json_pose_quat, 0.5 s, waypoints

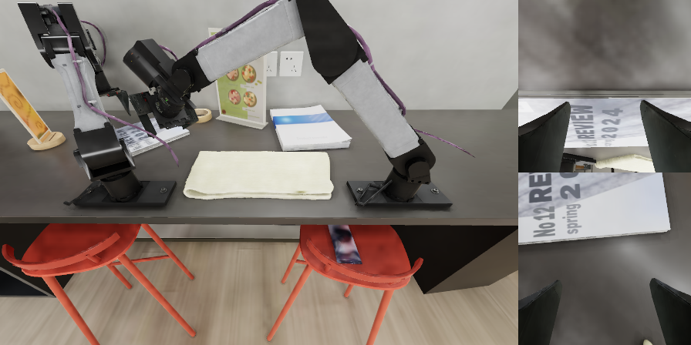R 190 273 81, 61 57 -55, 67 -74 -2, 87. L 370 538 46, -6 -7 -100, 75 -67 0, 68. Camera -328 2 343, 77 1 -64, 1 -100 0
{"right": {"position": [0.190, 0.273, 0.081], "rotation": [0.181, -0.824, -0.313, -0.437], "gripper": 0.087}, "left": {"position": [0.370, 0.538, 0.046], "rotation": [0.020, 0.912, 0.409, -0.041], "gripper": 0.068}}

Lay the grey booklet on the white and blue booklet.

{"right": {"position": [0.185, 0.317, 0.072], "rotation": [0.193, -0.804, -0.328, -0.458]}}
